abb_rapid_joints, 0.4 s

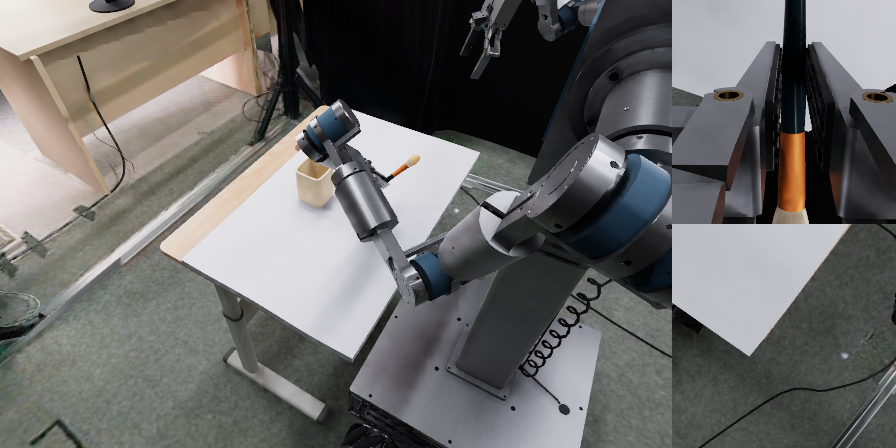R joints 144 -47 -95 -118 72 141 3, 338 -409 300, 23 3 -97, 59 -80 11, 93. L joints -108 -108 120 -85 -35 90 -88, 403 -59 133, -13 -69 -71, 79 -51 35, 11. Camera 87 703 856, 35 -58 -73, -86 -51 0
T_ROB_R: MoveAbsJ [143.6,-46.8,-95.0,-117.7,71.9,141.0,2.6], vmax, fine, tool0;
T_ROB_R: g_MoveTo 92.6;
T_ROB_L: MoveAbsJ [-107.7,-107.7,119.8,-85.1,-35.0,89.5,-88.4], vmax, fine, tool0;
T_ROB_L: g_MoveTo 10.8;

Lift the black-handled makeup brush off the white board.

T_ROB_R: MoveAbsJ [144.0,-47.1,-95.2,-117.5,71.8,141.1,2.7], vmax, fine, tool0;
T_ROB_L: MoveAbsJ [-108.6,-110.0,99.8,-79.6,-54.0,78.0,-106.9], vmax, fine, tool0;
T_ROB_L: g_MoveTo 0.0;
